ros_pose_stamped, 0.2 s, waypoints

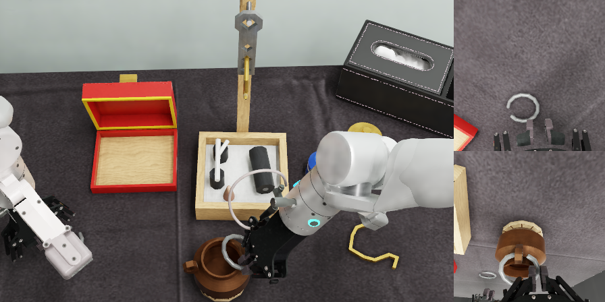R 399 -14 87, -10 45 -89, -95 -30 -4, 7. L 454 290 51, -2 -2 -100, -71 71 0, 17. Camera 89 13 838, 56 0 -83, 1 -100 0
right_pose: {position: {x: 0.3990, y: -0.0138, z: 0.0873}, orientation: {x: -0.786, y: 0.571, z: 0.178, w: 0.155}}
right_gripper: {position: 0.0073}
left_pose: {position: {x: 0.4543, y: 0.2903, z: 0.0507}, orientation: {x: 0.384, y: -0.923, z: 0.006, w: 0.015}}
left_gripper: {position: 0.0168}

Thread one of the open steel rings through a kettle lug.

right_pose: {position: {x: 0.3994, y: -0.0119, z: 0.0881}, orientation: {x: -0.766, y: 0.597, z: 0.187, w: 0.149}}
right_gripper: {position: 0.0000}
left_pose: {position: {x: 0.4542, y: 0.2903, z: 0.0507}, orientation: {x: 0.384, y: -0.923, z: 0.006, w: 0.015}}
left_gripper: {position: 0.0172}
